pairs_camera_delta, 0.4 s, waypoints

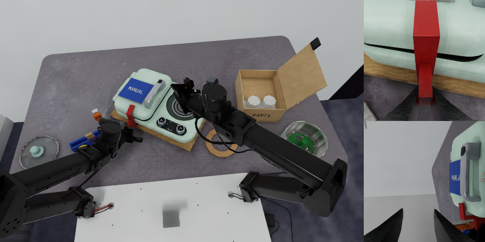R -24 -100 704, -69 -48 54, 19 60 78, 34. L -216 27 888, 20 -41 89, 97 20 -13, 12. Camera 865, -1 -50 -87

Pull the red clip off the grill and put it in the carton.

R: position x=+0 y=-2 z=-2 rotation rx=+0.5 ry=-0.2 rz=+0.5 grip=-1 | L: position x=-8 y=+37 z=-31 rotation rx=+0.4 ry=-1.6 rz=-3.0 grip=-12
